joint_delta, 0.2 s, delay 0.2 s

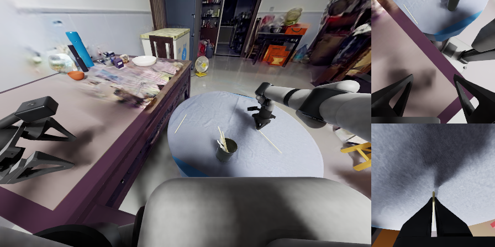R joints -60 28 -55 -40 13 73 -58, 511 -385 39, -18 -4 -98, 26 -97 -1, 4. L joints -96 138 -87 -130 31 11 -78, 210 360 285, 27 -42 -86, -85 -53 0, 89. Torso joints 400. Base. Camera 63 62 531, 70 0 -71, 0 -100 0

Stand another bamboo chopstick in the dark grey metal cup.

R463527470467521521483496 L500500500500500500500499 B500500500
